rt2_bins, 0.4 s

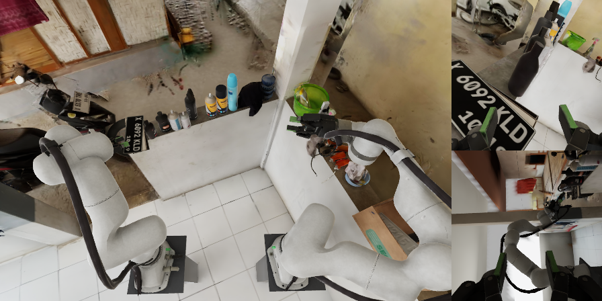R 425 -292 396, 21 98 0, 0 0 -100, 56. L 551 502 94, 56 -79 -23, -66 -60 44, 82. Camera -138 -30 1186, 49 0 -87, -2 -100 -1

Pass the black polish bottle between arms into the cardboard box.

0 128 128 128 128 128 128 100 142 101 126 163 82 135 25
